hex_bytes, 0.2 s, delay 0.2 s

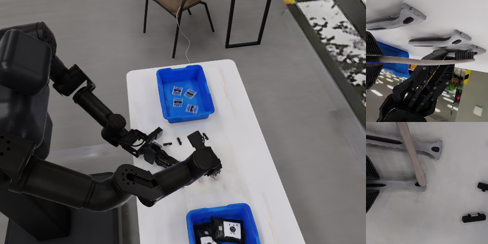R 113 1144 597, 12 93 36, 87 -27 41, 14. L -15 1109 573, 84 12 -52, 22 -97 13, 10. Camera 1163, 0 81 59, 100 0 0

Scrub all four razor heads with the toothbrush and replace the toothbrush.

8108077E2800800800B737E68B677F8628028B1FFF
